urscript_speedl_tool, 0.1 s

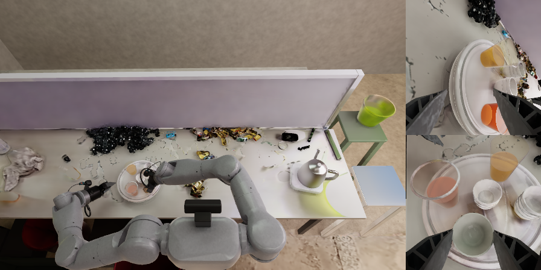R -317 1217 537, -55 82 17, 31 1 95, 43. L -517 1227 520, 49 63 61, 69 -70 18, 58. Camera 1333, -2 82 57, 100 2 0

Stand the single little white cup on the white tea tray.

speedl(in_tool([-0.015, 0.003, 0.032, 0.02, 0.02, 0.03]), a=5) # right
rq_move(154) # right
speedl(in_tool([0.000, 0.000, 0.000, 0.00, 0.00, 0.00]), a=5) # left
rq_move(76) # left
